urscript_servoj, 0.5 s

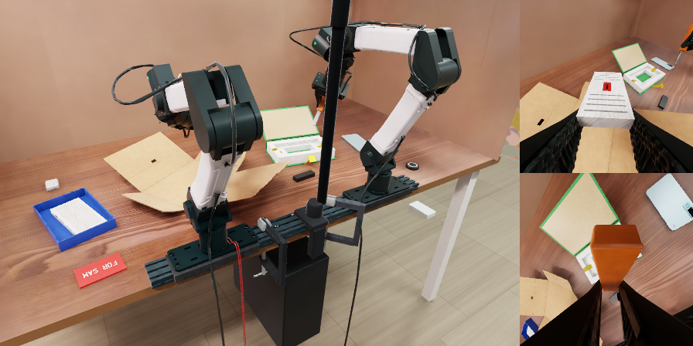R joints 7 65 62 -62 5 53, 259 -234 198, 43 -3 -90, -68 -67 -29, 19. L joints 0 58 39 -18 42 26, 292 146 210, 61 -66 -45, -72 -69 3, 55. Camera -592 453 565, 76 -42 -49, -48 -88 0
servoj([0.1220, 1.1294, 1.0855, -1.0847, 0.0813, 0.9307]) # right
rq_move(201) # right
servoj([0.0036, 1.0193, 0.6781, -0.3227, 0.7264, 0.4529]) # left
rq_move(97) # left

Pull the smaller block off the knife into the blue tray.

servoj([0.0254, 1.1614, 1.0996, -1.1515, -0.0704, 1.0000]) # right
rq_move(255) # right
servoj([0.2576, 0.9573, 0.6483, -0.4181, 0.7797, 0.5295]) # left
rq_move(217) # left
